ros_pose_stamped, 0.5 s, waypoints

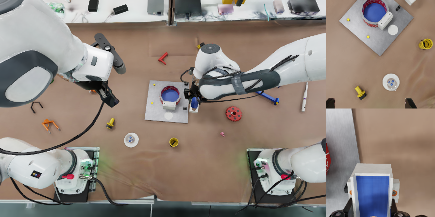R 311 -127 97, -23 3 -97, -18 -98 1, 44. L 220 220 436, 7 -9 -99, -81 -58 -1, 85. Camera -10 28 930, 33 2 -94, 0 -100 -3
right_pose: {position: {x: 0.3114, y: -0.1266, z: 0.0973}, orientation: {x: -0.989, y: 0.091, z: 0.116, w: 0.004}}
right_gripper: {position: 0.0444}
left_pose: {position: {x: 0.2198, y: 0.2203, z: 0.4356}, orientation: {x: 0.887, y: -0.457, z: 0.054, w: 0.024}}
left_gripper: {position: 0.0850}

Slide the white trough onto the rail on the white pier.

right_pose: {position: {x: 0.2948, y: -0.0841, z: 0.0967}, orientation: {x: -0.991, y: 0.046, z: 0.127, w: 0.008}}
right_gripper: {position: 0.0049}
